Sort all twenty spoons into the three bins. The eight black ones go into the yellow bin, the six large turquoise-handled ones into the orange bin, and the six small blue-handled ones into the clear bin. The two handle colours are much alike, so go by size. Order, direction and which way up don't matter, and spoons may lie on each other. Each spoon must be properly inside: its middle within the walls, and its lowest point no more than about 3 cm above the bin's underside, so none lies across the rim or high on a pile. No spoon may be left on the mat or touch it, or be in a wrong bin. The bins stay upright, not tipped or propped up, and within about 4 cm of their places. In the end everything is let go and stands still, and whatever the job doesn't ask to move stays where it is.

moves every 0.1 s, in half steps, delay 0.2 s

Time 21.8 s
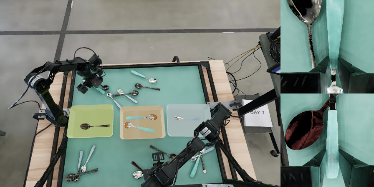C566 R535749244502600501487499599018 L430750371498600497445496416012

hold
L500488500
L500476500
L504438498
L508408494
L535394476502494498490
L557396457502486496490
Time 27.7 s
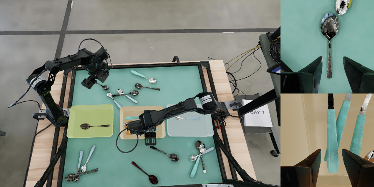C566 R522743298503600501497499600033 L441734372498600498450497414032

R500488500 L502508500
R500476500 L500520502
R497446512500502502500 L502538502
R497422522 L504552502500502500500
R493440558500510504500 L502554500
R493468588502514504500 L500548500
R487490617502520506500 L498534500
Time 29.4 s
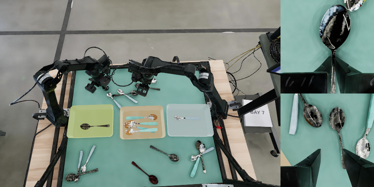C566 R515729366491599506536498593033 L442750372498600498449497414004

R488514597500516506500
R493518560500510504500
R496516530
R497510510
R498504502
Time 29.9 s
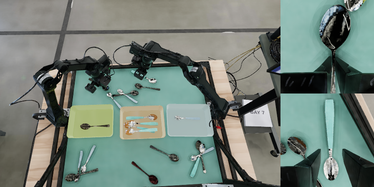C566 R513732389488599507549500587033 L442750372498600498449497414004

hold
hold
hold
hold
R500508500 L500488500
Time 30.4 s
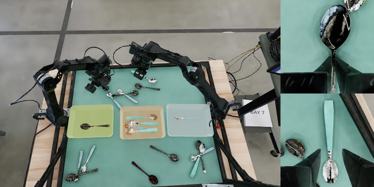C566 R513733390488599507549500587033 L442750372498600498449497414004

R500518500500498500500 L500476500
R498536502500496500500 L500442494
R498550502500494500500 L501412488500498500497
R498554502 L503402456500486500497
R496548502 L506410426500478500497
R496534502 L508446392500468500497
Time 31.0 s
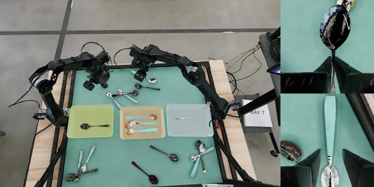C566 R512742390487599506546500589033 L442735369498600498451497413004

R498524502 L507476374500464500497
R498516502 L508498362500460500497
R498512500 L510502362500458500497
R500508500500500500467 L510526364500460500497
R500508500500500500467 L510548368500460500497
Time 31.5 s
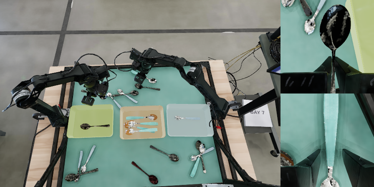C566 R512748390487599506546500589033 L444727338497600499480499402004

R500506500500500500479 L506572394500470500497
R500502500500500500488 L505582420500476500497
R500502500500500500488 L502574458500488500497
R500502500500500500488 L501558482
L500534498500498500523
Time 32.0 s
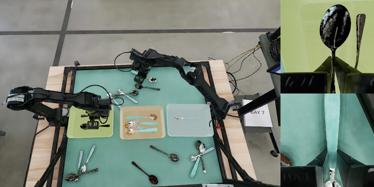C566 R512748390487599507546500589013 L445742316497600500504500400004

L498518500500500500523
L500506500500500500518
hold
hold
hold
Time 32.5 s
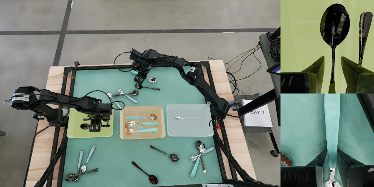C566 R512749390487599507546500589013 L445748315497600500505500400026

hold
R500488500 L500486500
R502476500 L500472500
R500434496 L500438494500506500500
R498402492504498504490 L499408488500514500500
R496388460506496506490 L494420462496540500500
R496396430504494506490 L491448441494564502500
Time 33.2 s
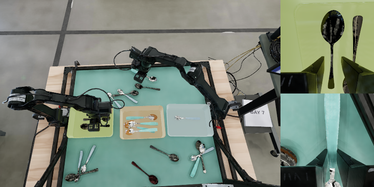C566 R512741390487599506545500589013 L446740314498600500503500400026

R496428394502490502490 L490476423492584502500
R497460370498488498490 L489490415492594500500
R498488358496488494490 L485500411490598497500
R498494360496488492490 L487500413490596495500
R500498362496488492490 L489500413488596495506
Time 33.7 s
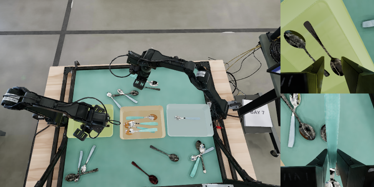C566 R510723367485599507538500592013 L443730297495600496442494419026

R498498362496488492490 L489500411488596495506
R498498364494488492490 L489498411488596493500
R497496370494490492490 L487498411488596491500
R498512402496492494490 L490506421489584489500
R498530430496494494490 L492516431490574491500
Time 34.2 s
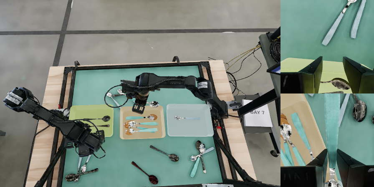C566 R509723329493600502527500596013 L439730273493599489400492498031

R500560468498498492490 L494520458494546496500
R501578486499500490490 L497518478496524498500
R500574498500500492490 L498512494498508498500
R500560500500500492490 L498504498
R498534500500500496516
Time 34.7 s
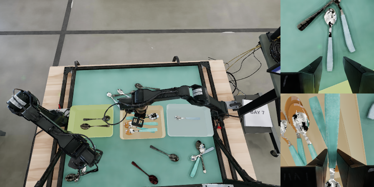C566 R510735319500600500525500597013 L438734263492599486406497534031

R500516502500500498516
R500502502500500500513
hold
hold
hold
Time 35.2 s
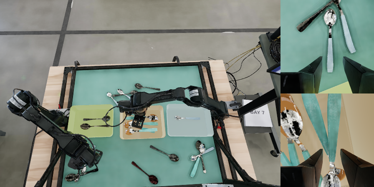C566 R510742319503600500525499597027 L438734263492599486406497535031

hold
R498490500 L498510498
R498480498 L498520494
R498448506500502502500 L499538490500502502500
R495422512500504504500 L499552488
R482424537499514510500 L496554492
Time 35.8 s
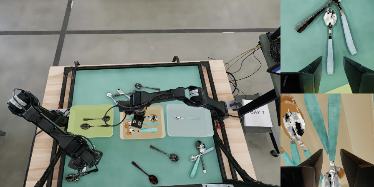C566 R509738320502600500525499597027 L438738262492599486407497536031

R471442560497524514500 L496548494
R457472590497534520500 L498534496
R452492603495540524500 L498524496
R455520594493536522500 L498516498
R461534580493530518500 L498514500
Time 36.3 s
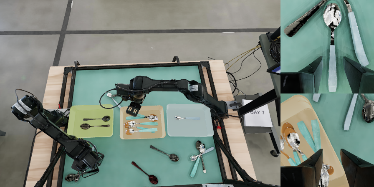C566 R503726334492600499542504591027 L437747261492599486407497536031

R477530547495516510500 L498508498500500500469
R489516523498508506500 L498508498500500500469
R496506506 L498506500500502500481
L498502502500500500491
L498502502502500500491
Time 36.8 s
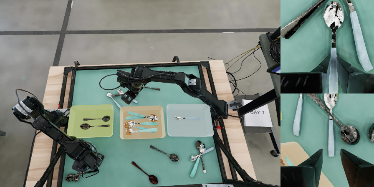C566 R497732348481598498557513581027 L437750260492599486407497536010

L500502502502500500491
hold
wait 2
R521488491502498498500
R539476480502494498500
R559484453504478498500 L498490500
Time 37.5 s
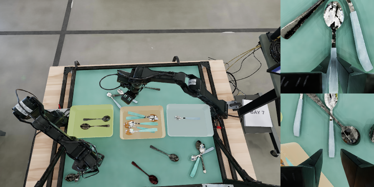C566 R498731348481598498557513581027 L437750260492599486407497536010

R568498432508466496500 L500476500
R579504406510454495500 L502440500498500498491
R590502397510448495500 L504410498494498496491
R596506393510446493500 L528392506493488490491
R596504393510446495500 L547390517493478486491
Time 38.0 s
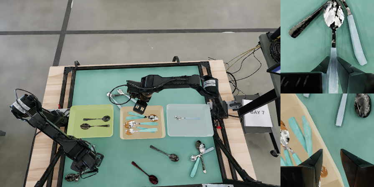C566 R516729329485599499531506595027 L438739260493599485407499536010

R596502395510446495500 L589396527491460473491
R596502393508444492500 L614404535490448467491
R594502393508444492500 L630438541492442471491
R596504393506446492500 L632468544491442475491
R596502395506446494500 L634490544489442479491
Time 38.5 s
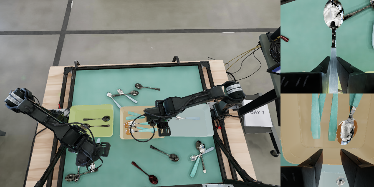C566 R537729304490599500488499599027 L457717266517597481402519507010

R594500393506444494500 L636494544487442479491
R594500393504444494500 L634496544485444479491
R596500393504446492500 L634496542483446479491
R596500395504446492500 L634494542477446479491
R594500393502446494500 L634494544475448479491
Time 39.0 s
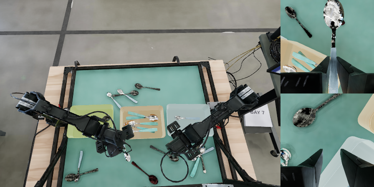C566 R563729275496600501439496579027 L495715277546588487419535453010

R586508405500450494500 L634492544473450476491
R575516414500456494500 L634494544471452476491
R547520447500472496500 L634494544467454474491
R524518471500486498500 L634494542463456474491
R507510490 L634492544461458474491
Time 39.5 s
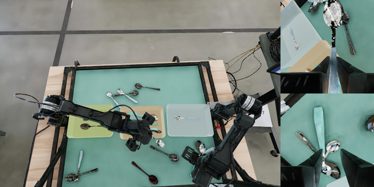C566 R582731254500600502414499552027 L526715287565576492451533419010

R502504496 L634492542459460474491
L624494539461466476491
L616494537463470478491
L581524525474478491491
L549552515482486501491
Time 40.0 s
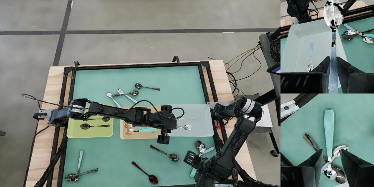C566 R584733251501600502412500548027 L562715298582557498492508401010

L520576505493494512491
L506590502499498516491
L500574500501500514491
L500560500499500512491
L500532500500500508517
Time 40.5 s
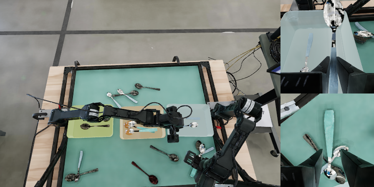C566 R584733251501600502412500548027 L567733300578563499498501400010

L500516500500500504517
L500506498500500500514
hold
hold
hold
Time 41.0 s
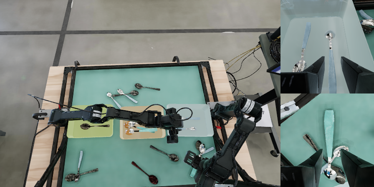C566 R584733251501600502412500548027 L567737300576565499498501400025

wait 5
R502508500 L488484501500500500505
R502518500500498500500 L474470501500500500505
R502538502500496500500 L464454494500500504500
R504552502 L459444486498498506500
R502552500500496500500 L430464468497496514500
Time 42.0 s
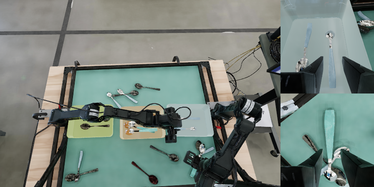C566 R584737251501600502412500547027 L563732300575566499498501400029

R500546500 L402492454495496520500
R500534500 L381510443495496524500
R502526502 L373508439495494526500
R500516500 L371506439497494526500
R500512502 L371506439497494526500
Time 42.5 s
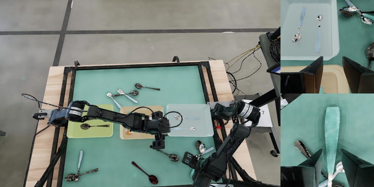C566 R585746252501600502411500545027 L542727290565576499501497400029

R500508500 L371508441495492526500
R500508500 L371506441495492526500
R500506500500500500472 L371506439497492526500
R500504502500500500472 L371504439497494526500
R500500502500500500484 L369504440497492526500
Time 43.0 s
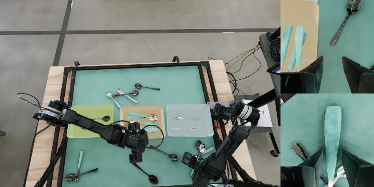C566 R585749252501600502411500545016 L506727274545589500509496401029

R500500500500502500484 L371504441497492526500
R502500500500500500484 L371506441499492526500
L371504439499492524500
L369504438499492526500
L369502440499492526500
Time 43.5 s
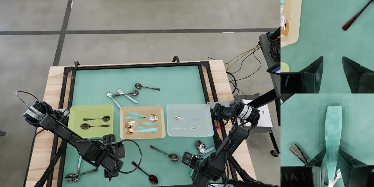C566 R585749252501600502411500545016 L477727260527596502516497401029

L373502441499492526500
L371506441501492526500
L385526445501492522500
L399544452499492520500
L436540470499496514500
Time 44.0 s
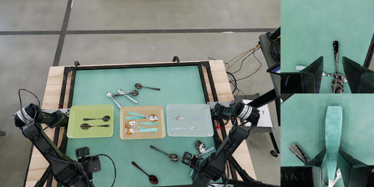C566 R585749252501600502411500545016 L441729244504600503524502403029

L467522484500498506500
L490508493
L498504498
hold
hold
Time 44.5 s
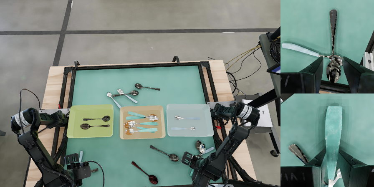C566 R585749252501600502411500545016 L432734240499600503526503403029

R500488500 L502510500
R498474500 L502520496500496500500
R496436502500502500490 L502538494500494500500
R492408506 L502552492500494500500
R468396528500514502490 L502552496
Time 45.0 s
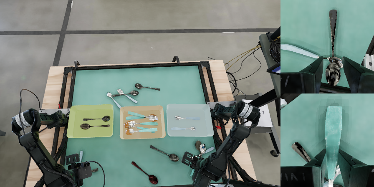C566 R584745251501600501411500545016 L433737240499600503528503404029

R445398549500522504490 L500546498
R418430571500532506490 L500534500
R403460587500538506490 L500526500
R394486594498540506490 L500516500
R395494592498540508490 L500512500
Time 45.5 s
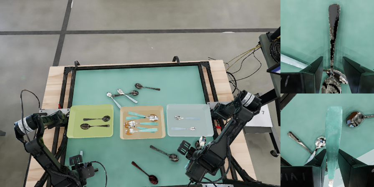C566 R569723265498600502423498563016 L433748239499600503530503405029

R395500592498540508490 L500508500500500500471
R395500592498540506490 L500508500500500500471
R392498594496540506490 L500504500500500500483
R392496594496540506490 L500502500500500500495
R392498594496542506490 L500502500500500500495
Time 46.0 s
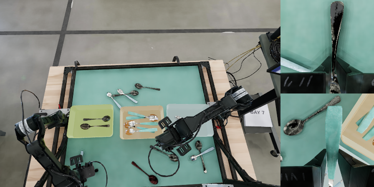C566 R542723289493600501450495586016 L433750239499600503530503405006

R395498592494542508490 L500502500502500500495
R395496592494540508490
R395496590494540506490
R409498577496534506490
R424502566496528506490
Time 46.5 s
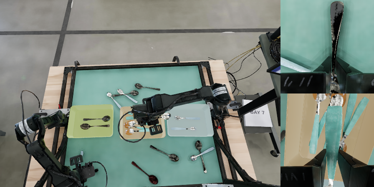C566 R515722313487599500483498599016 L433750239499600503530504405006

R456530538496516502490
R479554519498508500490
R496566504
R498560502
R500540498500500500515
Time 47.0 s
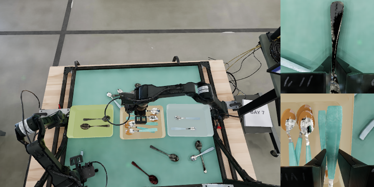C566 R505731322485599500497500600016 L433750239499600503530504405006

R500522500500500500515
R500506500500500500513
hold
hold
hold
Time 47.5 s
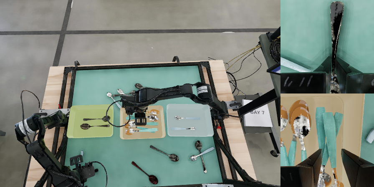C566 R506736322485599500497500600030 L433750239499600503530504405006

hold
hold
R500488500 L500488500
R500472500 L500474500
R508464494 L502434508
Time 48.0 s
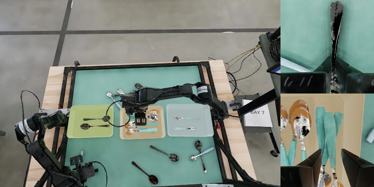C566 R505736322485599500497500600030 L433750239499600503530504405006

R517460491 L503402514498502502495
R548476473504496496500 L509400551498506504495
R577494456506492492500 L513416585500512508495
R606506440509488488500 L519454619499516510495
R616506434509488488500 L520482637497518512495
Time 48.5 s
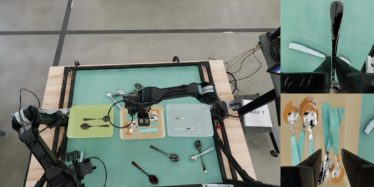C566 R512729318487599501495499600030 L434732246497600503528503404006

R622506433511488489500 L520500645497518512495
R624504431511488487500 L522500643497518512495
R622504433509486486500 L520506637497516512495
R622504433509486486500 L521508631497516512495
R622504431509488488500 L515538595498514508495
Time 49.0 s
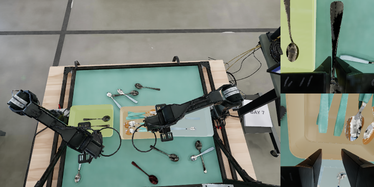C566 R544729299497600509482491598030 L440728283484599501512502401006

R622502431509488488500 L508566563498510504495
R624502433507488486500 L502574528
R624502435507488486500 L503564510
R622502433507488486500 L500540500500502502521
R622500433509488486500 L500522500500500500521
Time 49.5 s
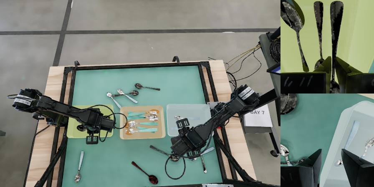C566 R571729283505599515471487595030 L443739298481598500505501400006

R608506440507490486500 L500508500500500500517
R593512449505490488500
R556514467502494494500
R531516482
R510510495
